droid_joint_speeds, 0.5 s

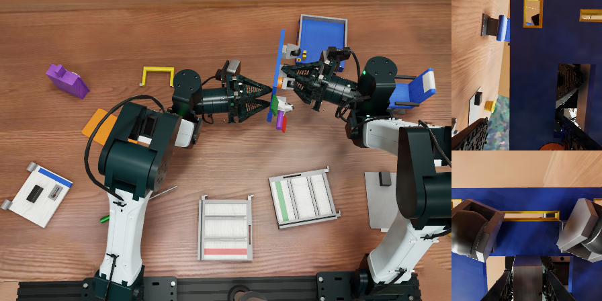R joints 1 112 52 51 -65 89, 439 -100 173, 43 90 -8, -16 -1 -99, 18. L joints -18 136 66 70 68 -101, 410 -56 123, 5 -100 1, 16 2 99, 47. Camera 18 46 899, 33 -1 -95, -3 -100 0

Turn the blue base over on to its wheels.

[0.00, 0.00, 0.00, 0.00, 0.00, 0.00, 0.96, -0.04, 0.02, 0.04, -0.02, -0.04, 0.00, 0.47]
